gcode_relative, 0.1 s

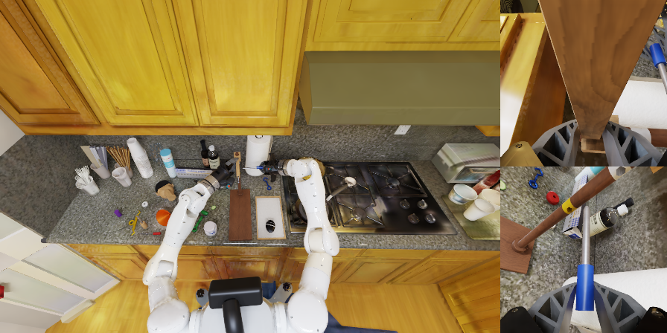R 691 -133 249, 57 59 -57, 71 0 71, 14. L 659 -8 346, 74 -67 1, 2 0 -100, 17. Camera -87 -37 1111, 67 -4 -74, -6 -100 -1

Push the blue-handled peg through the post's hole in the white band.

T1 G91 G1 X0.0 Y-0.7 Z5.3 A-0.1 B0.0 C-0.1 S0.0
T2 G91 G1 X-0.2 Y-0.4 Z0.7 A0.0 B0.0 C0.0 S0.0
